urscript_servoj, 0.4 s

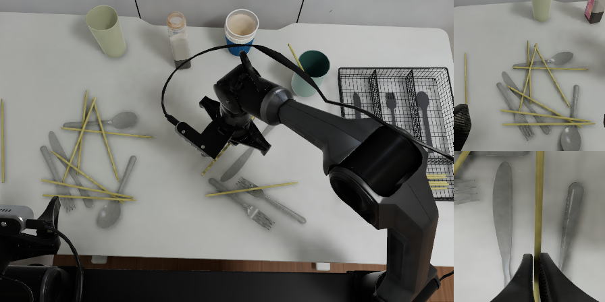R joints 43 121 -85 -1 58 -99, 300 -25 73, 0 1 -100, 63 78 0, 4. L joints -1 1 -26 0 62 -1, 114 298 266, 83 0 -56, -2 -100 -4, 100. Camera -1 -1 845, 33 -1 -94, 1 -100 2
servoj([0.7439, 2.1186, -1.4828, -0.0212, 1.0117, -1.7343]) # right
rq_move(245) # right
servoj([-0.0227, 0.0227, -0.4602, 0.0070, 1.0885, -0.0131]) # left
rq_move(0) # left

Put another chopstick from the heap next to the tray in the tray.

servoj([0.6596, 1.9892, -1.2700, -0.0226, 0.9471, -1.7223]) # right
rq_move(255) # right
